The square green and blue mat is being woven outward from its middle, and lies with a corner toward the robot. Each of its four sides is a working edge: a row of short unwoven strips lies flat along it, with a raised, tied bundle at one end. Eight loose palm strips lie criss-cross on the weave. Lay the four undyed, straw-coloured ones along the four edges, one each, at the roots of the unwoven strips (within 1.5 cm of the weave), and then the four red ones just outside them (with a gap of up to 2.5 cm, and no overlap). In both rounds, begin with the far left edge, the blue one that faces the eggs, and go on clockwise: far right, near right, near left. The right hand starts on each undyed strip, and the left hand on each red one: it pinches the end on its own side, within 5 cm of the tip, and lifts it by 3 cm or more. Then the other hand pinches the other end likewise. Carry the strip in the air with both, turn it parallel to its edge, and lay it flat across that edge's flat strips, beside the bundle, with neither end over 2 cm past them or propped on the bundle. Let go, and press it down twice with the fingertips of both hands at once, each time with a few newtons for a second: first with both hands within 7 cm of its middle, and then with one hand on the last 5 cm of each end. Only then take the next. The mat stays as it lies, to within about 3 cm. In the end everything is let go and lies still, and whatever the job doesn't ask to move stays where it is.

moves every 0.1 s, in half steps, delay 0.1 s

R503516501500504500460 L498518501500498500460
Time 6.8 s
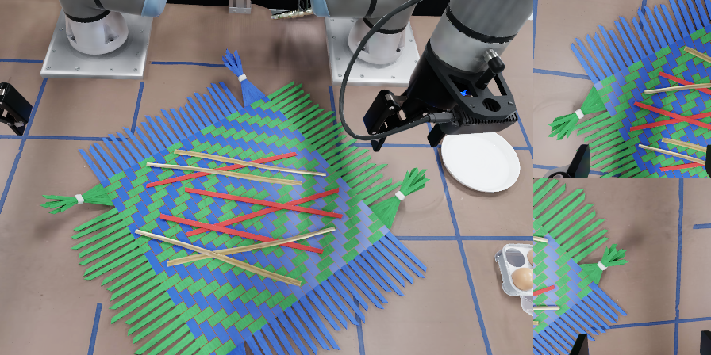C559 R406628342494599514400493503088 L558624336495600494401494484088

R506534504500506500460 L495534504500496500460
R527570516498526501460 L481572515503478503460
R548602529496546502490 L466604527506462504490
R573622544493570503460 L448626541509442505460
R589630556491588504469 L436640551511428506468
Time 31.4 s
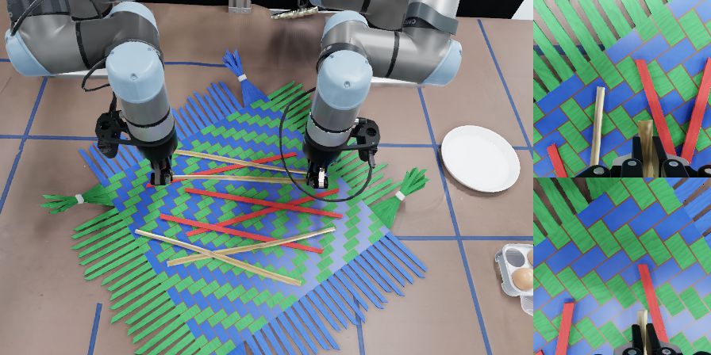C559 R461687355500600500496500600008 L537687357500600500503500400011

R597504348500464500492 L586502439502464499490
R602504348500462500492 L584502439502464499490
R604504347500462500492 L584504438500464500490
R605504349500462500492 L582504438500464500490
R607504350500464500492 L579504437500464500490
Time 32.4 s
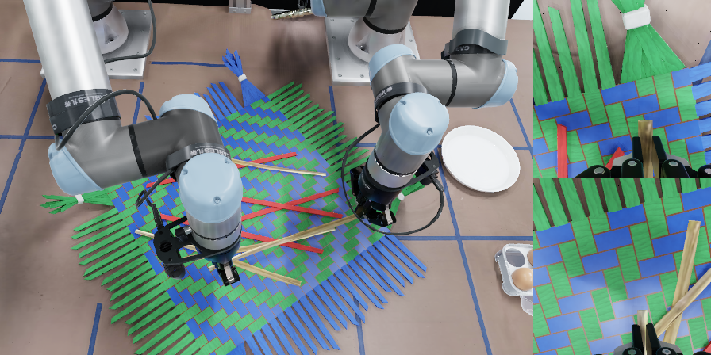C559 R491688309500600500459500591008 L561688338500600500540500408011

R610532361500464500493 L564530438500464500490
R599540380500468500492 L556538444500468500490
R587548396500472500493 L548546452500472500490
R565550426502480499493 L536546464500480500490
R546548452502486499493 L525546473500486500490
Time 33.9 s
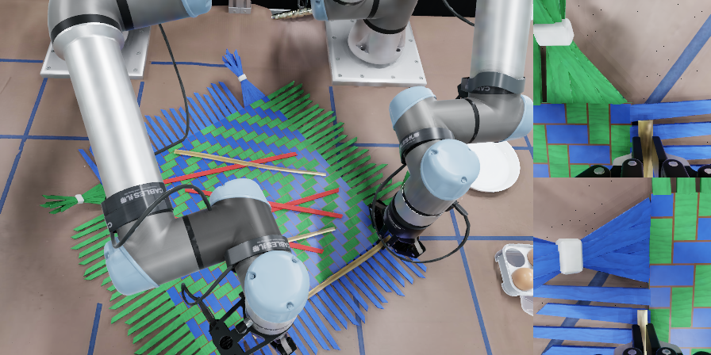C559 R510698283500600500441500581008 L573697327501600501559500419011

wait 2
R504496500 L498496501
R507494497 L498496501
R507496497500500500514 L498496501498500501514
R505498498500500500508 L498498501498500501507
R504498498500500500508 L496498502499500503507
R503498501500500500508 L496498502501500502507
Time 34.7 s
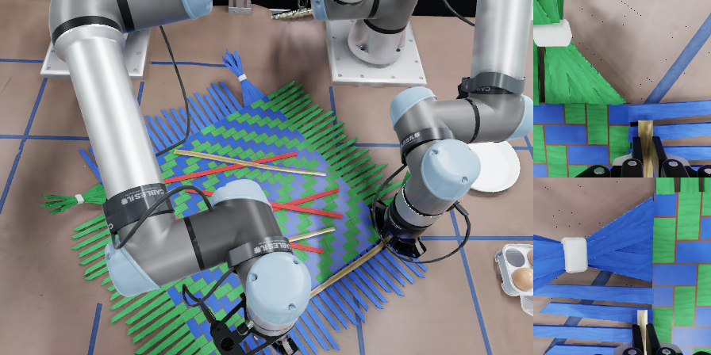C559 R511697283500600500441500580012 L573697327500600500559500419014

R499492498 L498492501500500500500
R498486496 L499486498
R498478495497500499500 L502476495496500500500
R498470492 L502470490493500499500
R513472505496502500485 L487472482495502498483
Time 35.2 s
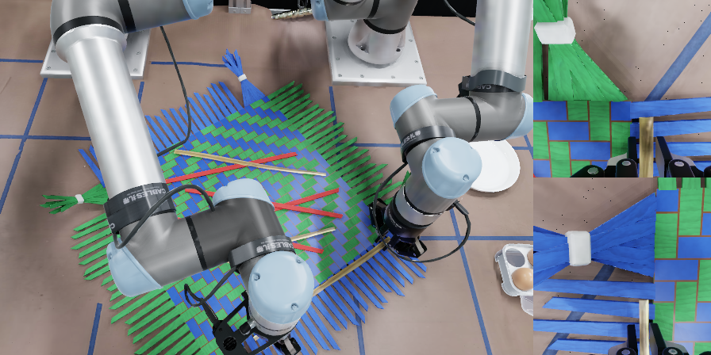C559 R511697283500600500440500580015 L572696327500600500559500419018

R525472517496502500485 L471476476497502499483
R555480543498504501485 L440488459500502500483
R579490563 L413496445
R593502574501506502500 L398508437503504501495
R598510580501506502500 L390516434
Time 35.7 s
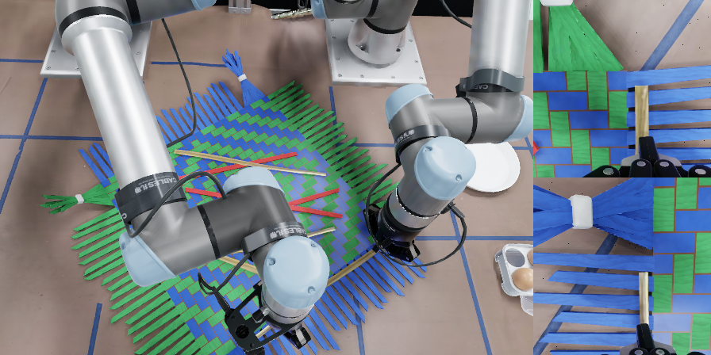C559 R517694287500600500441501581000 L566693322500600498558498419001

R582516568 L408522443
R564520552 L427526456504502500500
R540516534 L452522471
R522512519 L471516485
R509508511 L485510491
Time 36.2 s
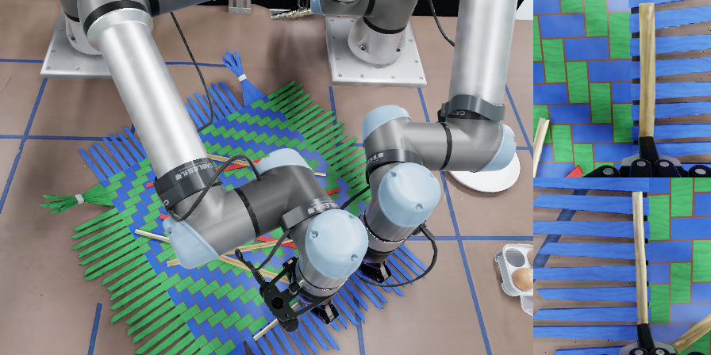C559 R529696297500600500443500582000 L554696314500600500557500418001

R504504505 L492506497
L497504499
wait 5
R497504499502502499500 L499502498
R495508498 L497506497500502500500
R495508498 L497504497
R495506498 L497504497
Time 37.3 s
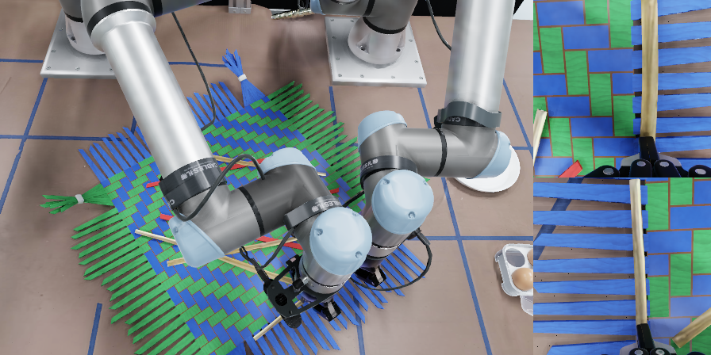C559 R530697298500600500444500583000 L552697313500600501557501418001

R495504498 L497504499
R497504497
R497504499
R497504499
R497502499
R497502499
R497502499
R497502499
R497502499
R497502499
R497502499
R497502499
R497502499
R497502499
R497502499
R497502499
R497502499
R497502499
R497498497 L497498499
R498492496500502500500 L498492496498502501500
R498486496 L498486495
R499480494497502499500 L499480494496502500500
R502474495 L498472492
R504468494 L498468492494500501500
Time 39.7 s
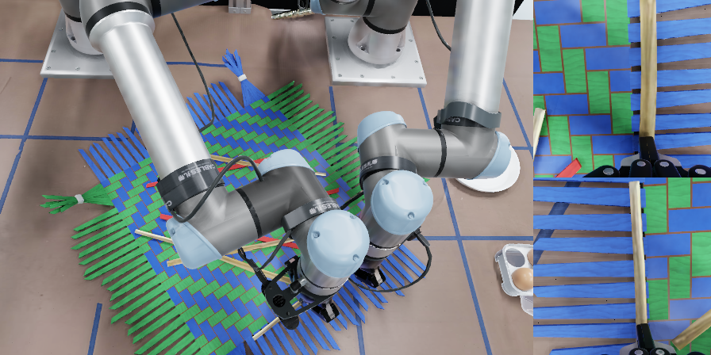C559 R529697297500600501444500583000 L552697313500600500556500417001

R488468483 L515472504
R473474475 L530478517
R442482454 L560490541500500500500
R416490437 L587498561
R401500429 L601508572
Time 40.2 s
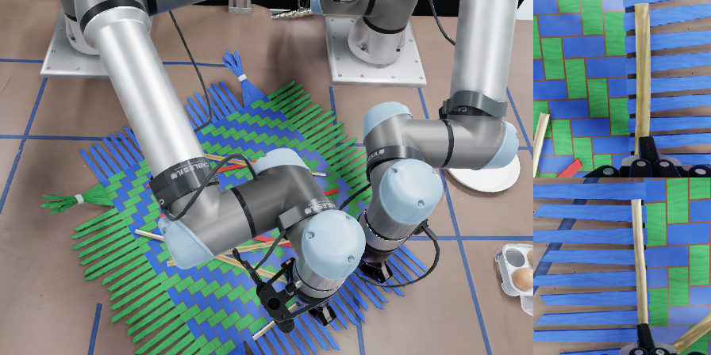C559 R526694294500600500445500583000 L555693314500600498556499417001

R395506425 L608514578503500501500
R412514437500500500500 L589520565
R431520450 L570524552
R456516467 L545518532
R476510480 L526512519
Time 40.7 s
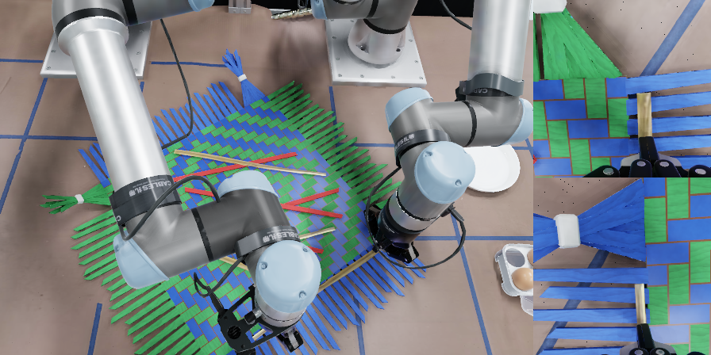C559 R513696285500600500445500583000 L569696324500600500556500417001

R488504488 L513506509
R495500494 L507502506
R498498496 L503500503
hold
hold
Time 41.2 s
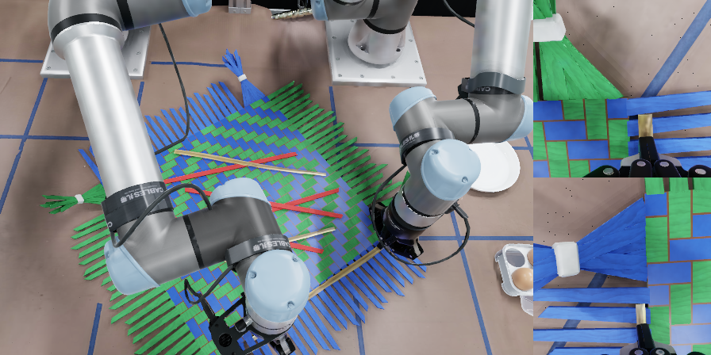C559 R510697283500600500445500583000 L572697326500600500556500417001

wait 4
R499504503 L500502500
R498508505501502502500 L500504500502502499500
R498508505 L500504500
R498506505 L500504500
R499504503 L500504500
R499504503 L500504500
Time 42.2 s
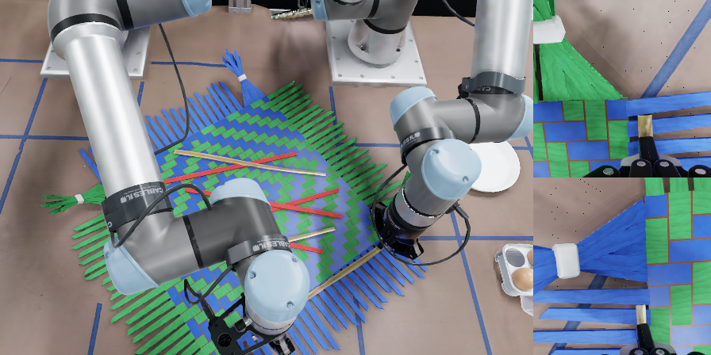C559 R510697283500600500445500584000 L572697326500600500556500417001

R500504504
R500504504
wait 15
R500496500 L502496499
R502490499 L501490497
R502484499499500498500 L502484495497500499500
R503478497 L501476493496500500500
R504472494 L500470491493500499500
R503466492497500497500 L500468491493500499500
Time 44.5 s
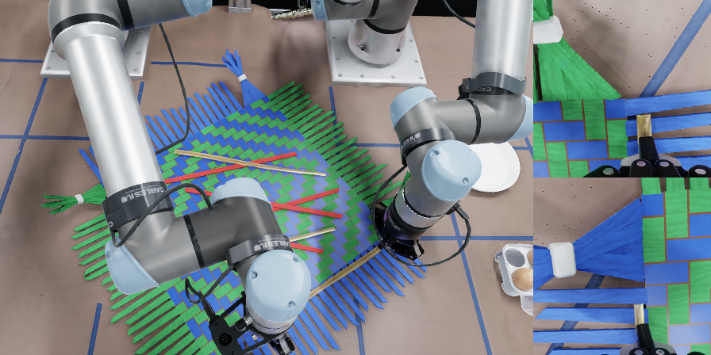C559 R510697284500600500446500584000 L572696326500600500555500417001

R490456502497504497527 L491460489494504501527
R475450513497510497527 L479454488496510502527
R442448542497524499527 L451452480497524503527
R409450566499536498526 L424452473498538505527
R382456587500548500512 L401458466499550507514
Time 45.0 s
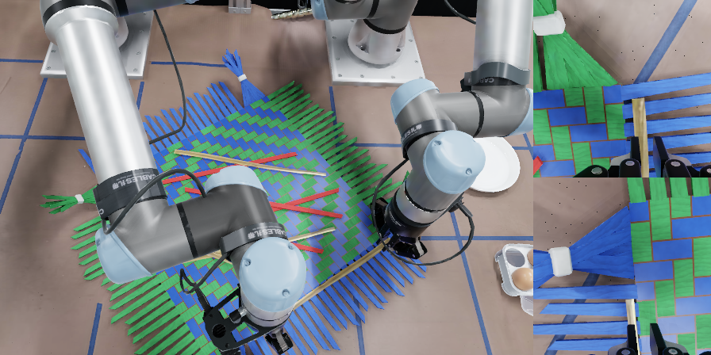C559 R508691286500600499449501586021 L570691324500600498551498414020

R362464603500556500500 L384464463500558509500
R352474614500562500500 L374476461501564511500
R346482619500564500500 L369484459501566511500
R343490623500564500500 L366492458501566511500
R341496623500566500500 L366498458501566511500
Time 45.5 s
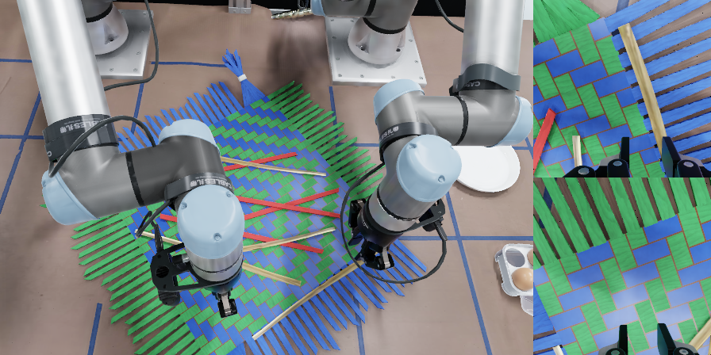C559 R488687301500600500476500597027 L553686318495600498524500403028

R341504623500566500500 L366506458501566511500
R341510623500566500500 L366512458501568511500
R351522617500562500500 L372524462501564511500
R359530611499558498500 L380532463501560511500
R390538586499546498500 L405540471502548508500
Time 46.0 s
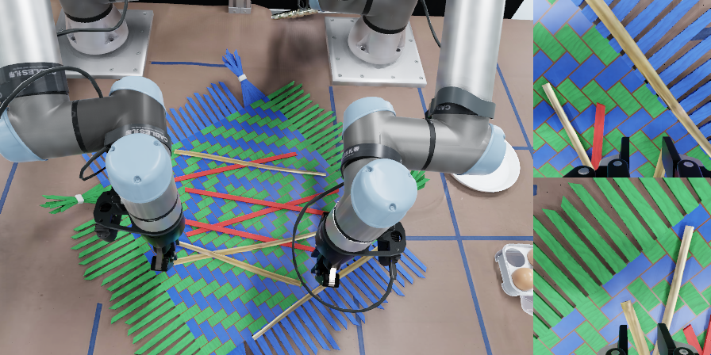C559 R464688319500600500509500600027 L533687312489599502489501401028

R417540564499534498500 L429544480501536506500
R448530539499522498500 L455534488500522504500
R471520522500512500500 L474522492499512503500
R484510509500506500500 L487512495499506503500
R493502503 L494504496
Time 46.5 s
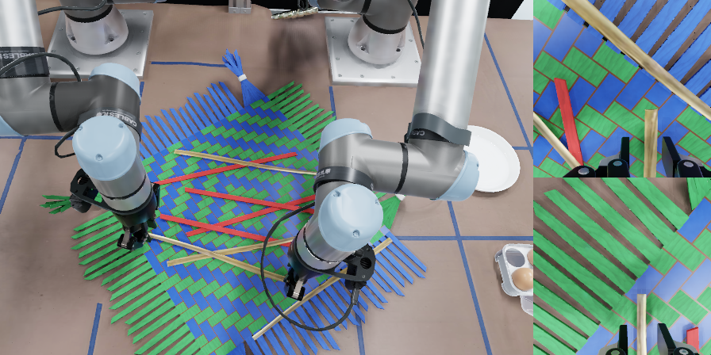C559 R452694329500600501526499597027 L523693309487599505471501404028

R496498500 L497502497
R497498499
R498496496
R499498498
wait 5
R500502500 L502502499
R498506501 L505504496502498499500
R498508501 L505506496
R498510501 L505508496
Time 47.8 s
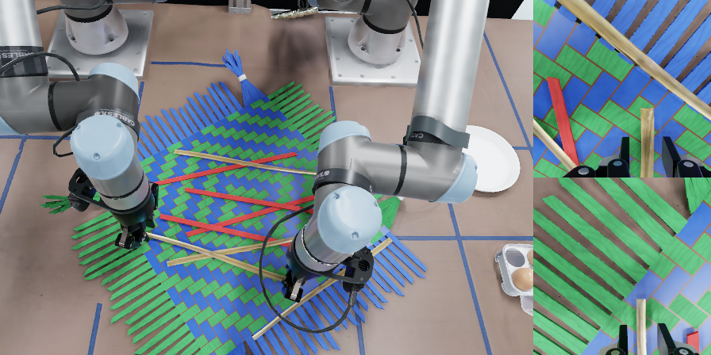C559 R451694329500600500527500596027 L522694308486599504471500404028

R498516501 L504514498
R498520501 L504520498
R500524500 L502522499
R500524500 L502522499
R501520502 L500518500
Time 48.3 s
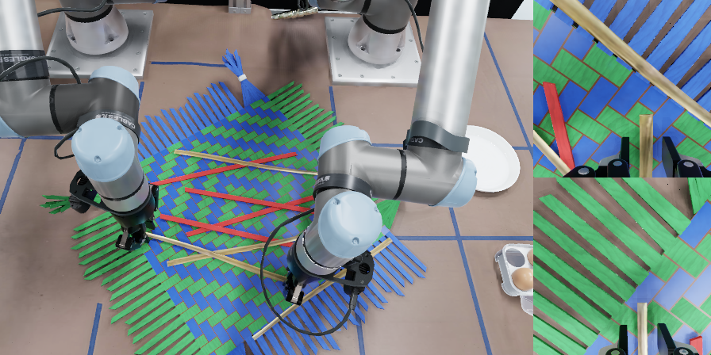C559 R451696329500600500527500596027 L523695308486599505471501404028

R501514502 L501514502
R501510502 L501510502
R501506502 L501506502
R500504500 L501504502
L501504502
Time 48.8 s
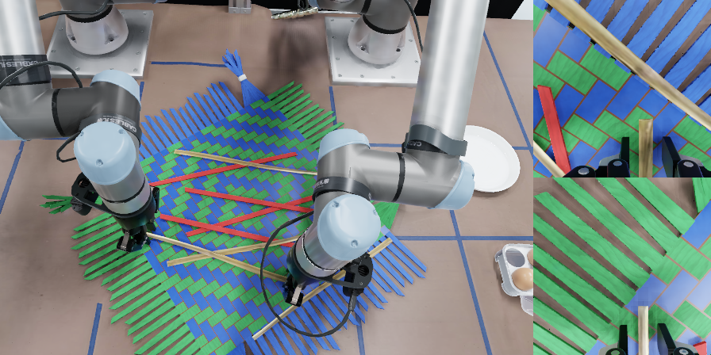C559 R451698329500600500527500596027 L523697307486599505471500404028

hold
hold
hold
hold
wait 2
R498498501500500500473
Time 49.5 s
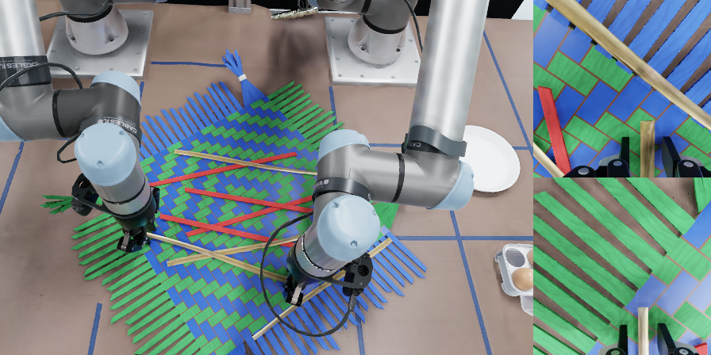C559 R451698329500600500527500596027 L523698308486599505471501404028

R498500501500500500473
R498500501500500500473
hold
R498488501500500500488
R501476502500500500492
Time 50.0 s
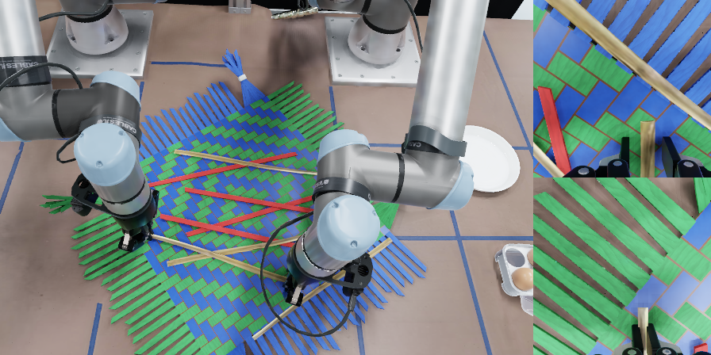C559 R451698329500600500527500596008 L523698308486599505471501404028

R501458502500500500492
R500444500500500500492
R502442499
R502444499
R502460499
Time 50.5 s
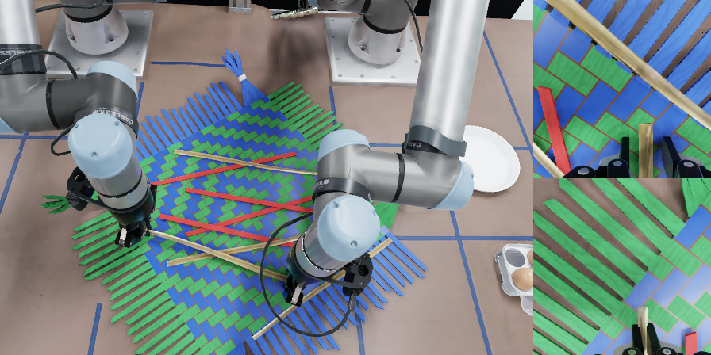C559 R451692329500600501527499596008 L523698308486599505471501404028

R502474499
R502484499
R502492499
R502494499
hold
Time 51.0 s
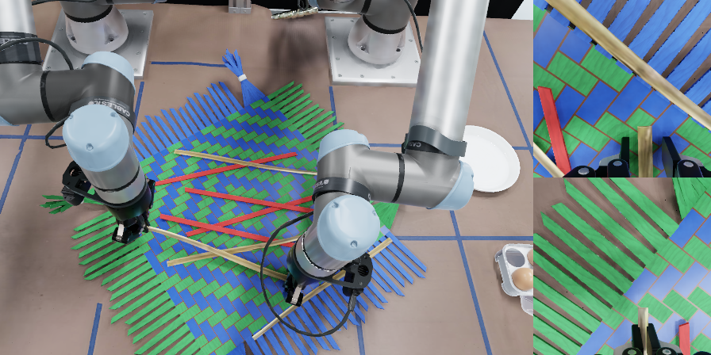C559 R451688329500600501527499596008 L523698308486599505471501404028

hold
hold
hold
hold
L500500500500498500473
L500500500500498500473
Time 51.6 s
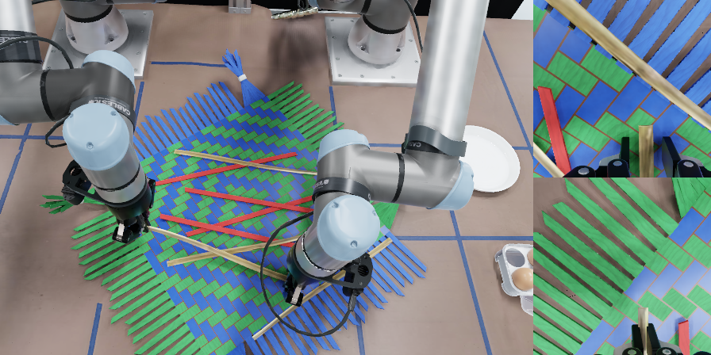C559 R451688329500600500527500596008 L523698308486599505471501404028

L500500500500498500473
hold
L502494499498500496486
L502488499498500495490
L502474499495502489490
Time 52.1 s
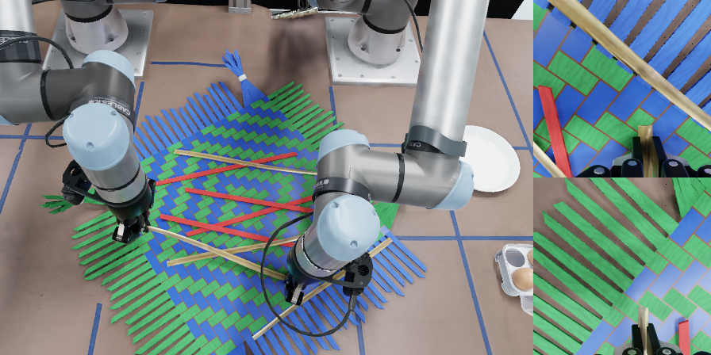C559 R451688329500600500527500596008 L523697308486599505472501404011

L504462498495502485490
L504452498493502481490
L504446500494500478490
L503452501493500481490
L501458502495500485490
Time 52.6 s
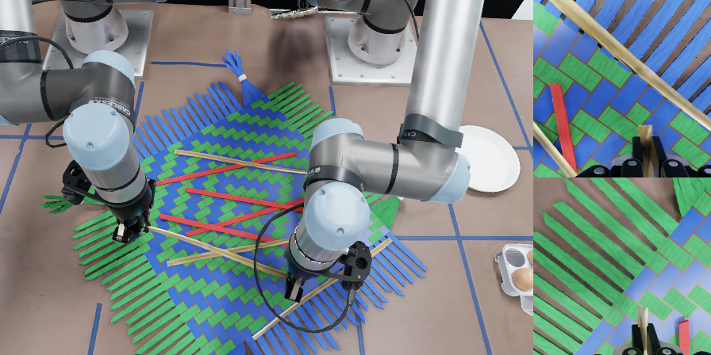C559 R451688329500600500527500596008 L524692307494600502472500404011

L500470500497500488490
L498480501499500494490
L498490501
L498494501
hold
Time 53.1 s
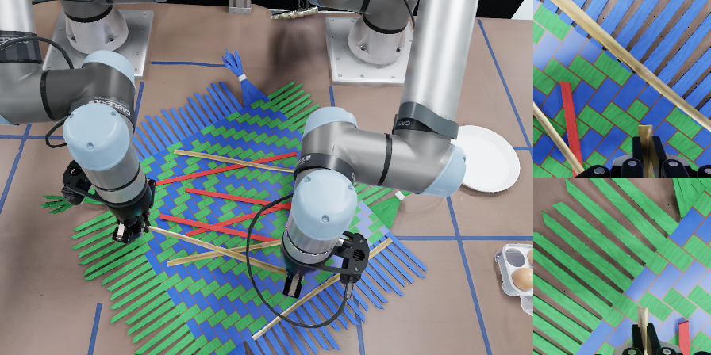C559 R451688329500600500527500596008 L524688307500600500472500404011

hold
R495500502500504500492 L493498494500506500490
R491500504500508500492 L485500487500508500490
R482500508500516500492 L469500470500518500490
R474498510499524498492 L453504455500524500490
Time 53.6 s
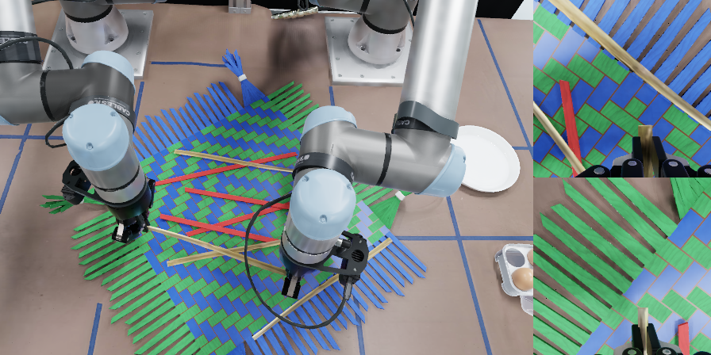C559 R451688330500600501528499596008 L523687307500600500471500404011

R465498514497534499492 L431506435500534500490
R457498517497544499492 L412506417500544500490
R454498519498552501492 L392506404500552500490
R450498521500556500492 L377506396500556500490
R452500520500560500492 L366508394500560500490
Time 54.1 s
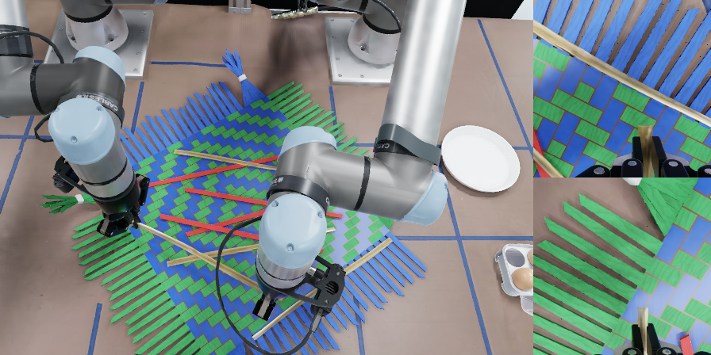C559 R445688332500600500545500589008 L512687296500600500454500411011

R453502517500560500492 L360510395500560500490
R458512515500560500492 L360522401500560500490
R464520512500558500492 L361532408502558499490
R471534509500550500492 L382546424502550499490
R477546504498542501492 L399558438502540499490
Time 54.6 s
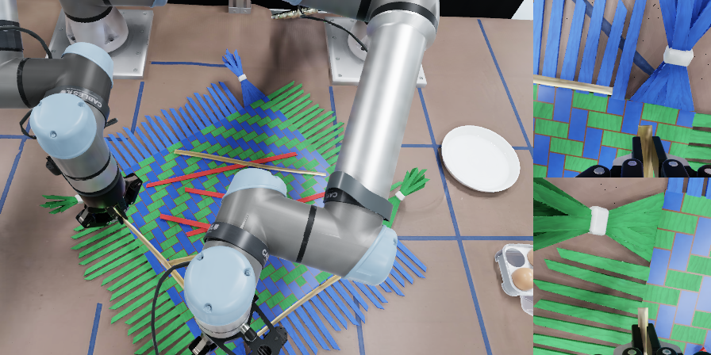C559 R439690335500600501570500571008 L492688280500600500429500430011

R486548502500528500492 L431560459500528500490
R489546501500518500492 L455558474500518500490
R494534501500510500492 L474544487500510500490
R496522500500506500492 L487530495500506500490
R497512499 L495520498
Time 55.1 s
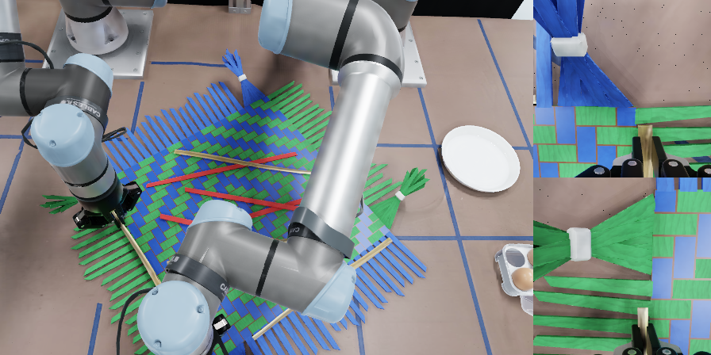C559 R436696335500600500580500561008 L481695274500600500420500441011

R499506498 L497514499
L500510500
L500508500
L500506500
L500506500
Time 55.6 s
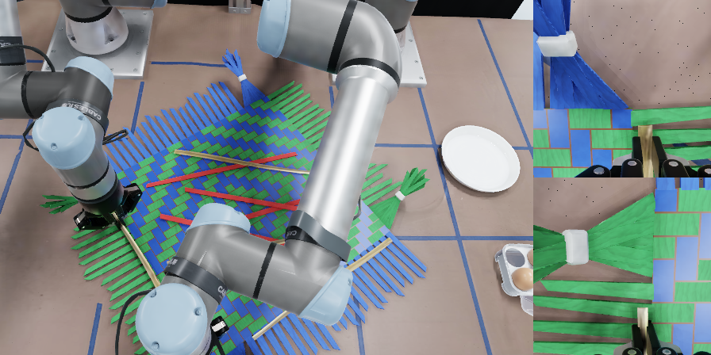C559 R436697335500600501580500560008 L481697274500600500419500441011

L500504500
hold
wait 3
R503498501 L500496500
R503498503 L500496500
R503498503500500500514 L500496500500500500514
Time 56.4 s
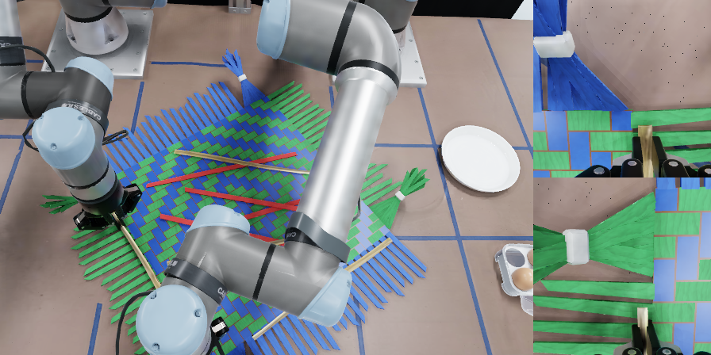C559 R436697335500600500580500559008 L481697273500600500419500442011

R503498501500500500508 L500498500500500500507
R503498501500500500508 L500498500500500500507
R503500501500500500508 L500498500500500500507
R502494499497500499500 L499492498
R501488497 L499486498
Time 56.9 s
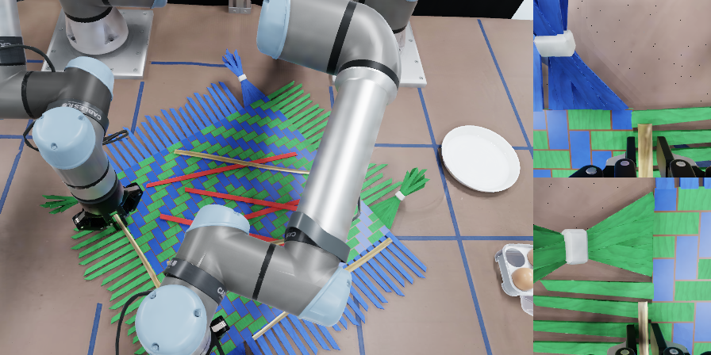C559 R436697335500600500581500559016 L481697274500600500419500442018

R502478495496500500500 L498478496498500501500
R502472495494500501500 L498472495
R511474482496500500484 L488472512496500502483
R522478470497500499484 L478472528498500501483
R540488444500502500484 L456482562498500501483
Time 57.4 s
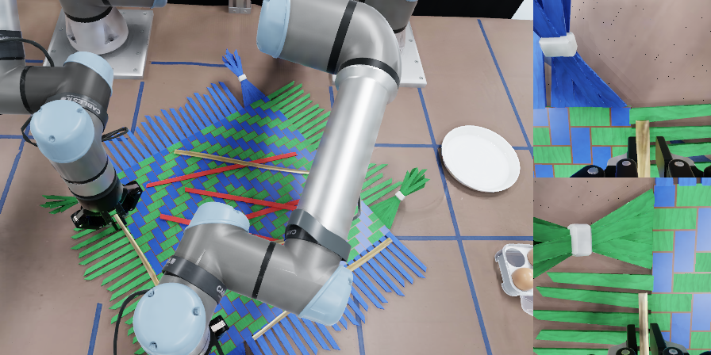C559 R437694334500600498581501559015 L480695274500600500419500442018

R558496421502504499490 L439494592
R568510409504504500500 L428504608500502500495
R574518402504506500500 L425512616
R562524419 L438518599
R550528435 L452522577
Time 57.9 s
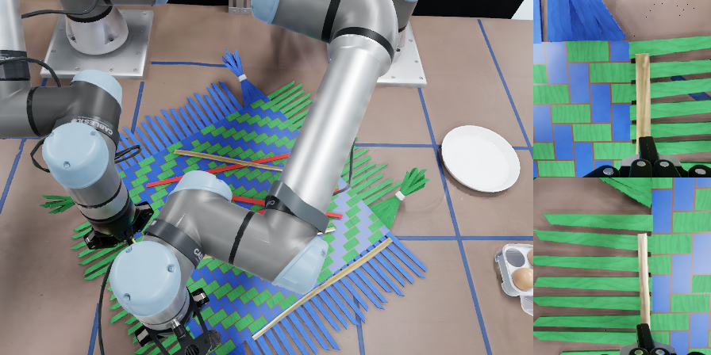C559 R445694322500600498582501558000 L471694286500600500418500442001

R532524459 L468518550
R519518478 L483512530
R510512489 L491506515
R505508496 L496502506
R502504499
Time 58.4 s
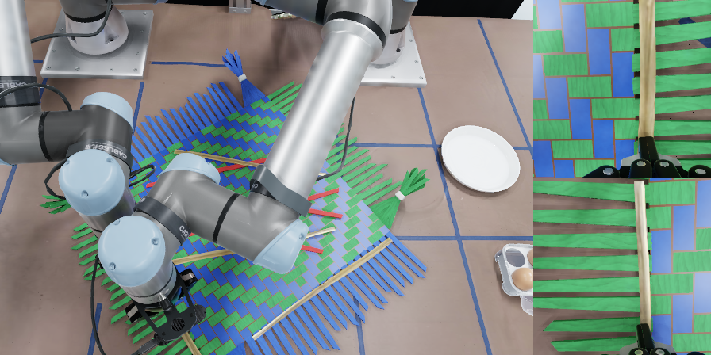C559 R450696316500600499582500557000 L466697294500600500418500443001

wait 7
R498504505 L497502503
R496508511502502499500 L494506507502502499500
R496508511 L494506507
R497506508 L496504506
R497502503 L498504505
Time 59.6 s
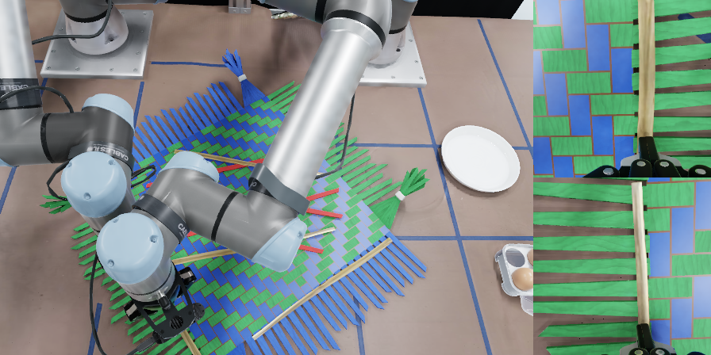C559 R450697317500600500582500557000 L466697295500600500418500443001

R497502503 L499504503
R497502503 L499504503
R497502503 L501504502
L500504500
L500504500
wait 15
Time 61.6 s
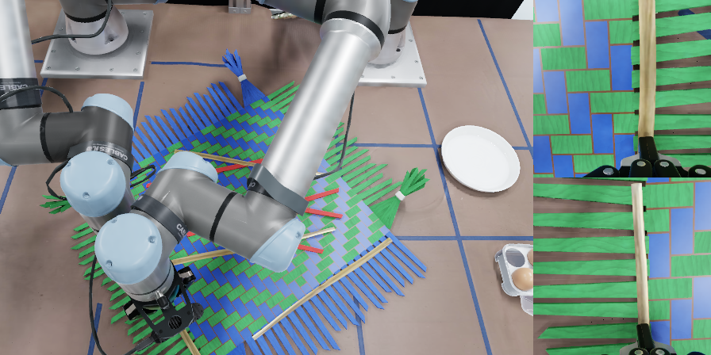C559 R450698317501600500583500556000 L466697295500600500418500443001

hold
hold
hold
hold
hold
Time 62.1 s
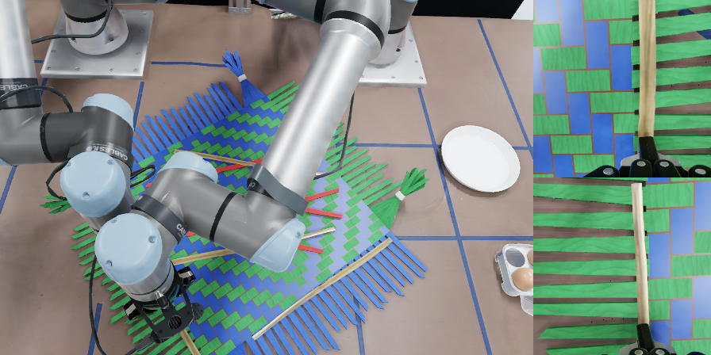C559 R450698317501600500583500556000 L466697295500600500418500443001

hold
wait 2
R498496501 L500496500
R497492499498500501500 L499492498
R499484498 L499484498498500501500
R500478496496500500500 L498478496
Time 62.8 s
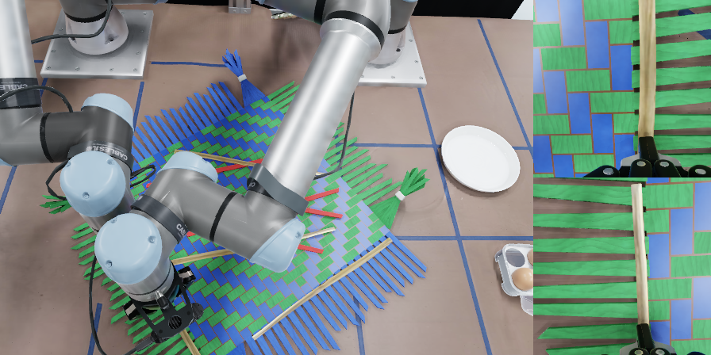C559 R450697317501600500583500556000 L466697295500600500418500443001

R499472494 L498472495
R501470493496500500500 L498466495495500502500
R489476509 L509470481
R479480527 L520474467
R457490559 L541486440498500501500
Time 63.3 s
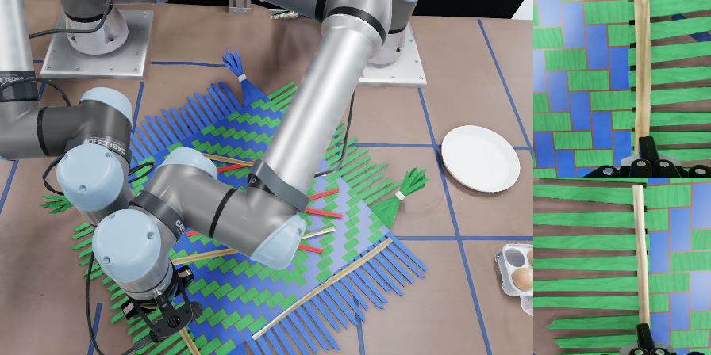C559 R450694317500600498583501556000 L466694294500600499418499443001

R438498586500500500500 L562494414
R428508601 L572506403502500499500
R422516608503500501500 L576516397
R436520591 L564520414
R449524572 L551524433502500499500
